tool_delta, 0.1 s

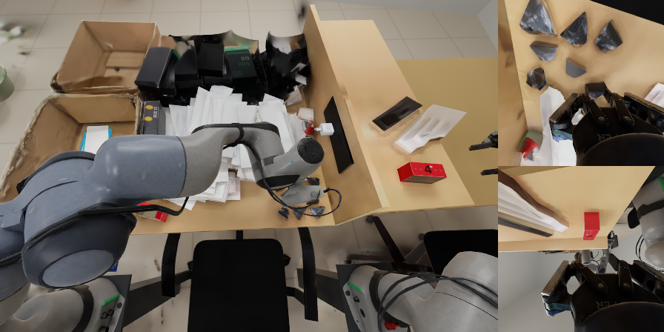R 590 444 217, -87 50 1, -3 -3 -100, 66. L 144 759 250, -4 100 8, -96 -1 -29, 41. Camera 793, 2 92 40, 100 -3 0

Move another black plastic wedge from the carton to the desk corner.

R500500500500500500501 L503492513501498497460
